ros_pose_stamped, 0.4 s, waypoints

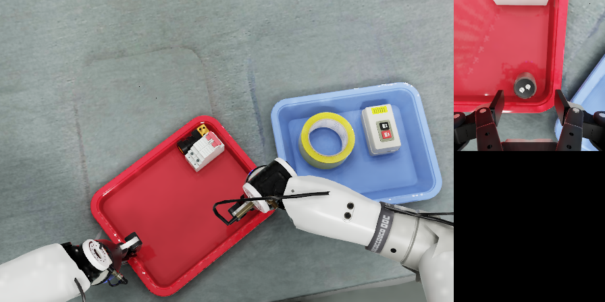R 385 -49 73, 12 7 -99, 49 -87 0, 64. L 321 219 28, 11 -23 -97, 40 -88 26, 18. Camera 191 43 1159, 26 -5 -96, -19 -98 0
right_pose: {position: {x: 0.3852, y: -0.0494, z: 0.0725}, orientation: {x: -0.964, y: -0.255, z: -0.069, w: 0.020}}
right_gripper: {position: 0.0637}
left_pose: {position: {x: 0.3206, y: 0.2186, z: 0.0279}, orientation: {x: 0.969, y: 0.212, z: 0.028, w: 0.126}}
left_gripper: {position: 0.0180}

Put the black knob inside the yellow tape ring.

right_pose: {position: {x: 0.3840, y: -0.0421, z: 0.0411}, orientation: {x: -0.964, y: -0.256, z: -0.068, w: 0.020}}
right_gripper: {position: 0.0621}
left_pose: {position: {x: 0.3209, y: 0.2184, z: 0.0281}, orientation: {x: 0.969, y: 0.212, z: 0.028, w: 0.126}}
left_gripper: {position: 0.0000}
